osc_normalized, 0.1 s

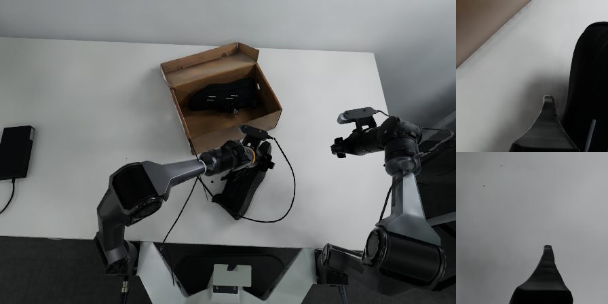R 304 -327 170, 30 8 -95, 24 -97 -1, 60. L 301 -86 66, 35 -34 -87, -40 -89 19, 58. Camera -48 8 882, 41 0 -91, 4 -100 2

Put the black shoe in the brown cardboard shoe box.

[0.000, 0.000, 0.000, 0.000, 0.000, 0.000, -0.21, 0.003, 0.002, 0.042, 0.000, 0.000, 0.000, 0.40]
